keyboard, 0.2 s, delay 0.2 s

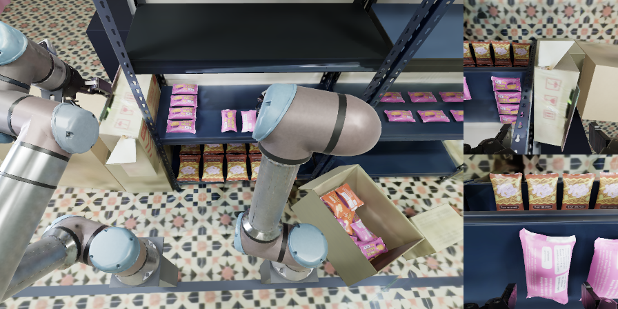R 203 876 746, -1 87 49, -100 0 -2, 76. L -384 514 511, -2 87 50, -100 1 -5, 88. Camera 1507, 2 85 53, 100 -2 0

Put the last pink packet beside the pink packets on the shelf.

R> d19 r3 s13 k1 e3 l1
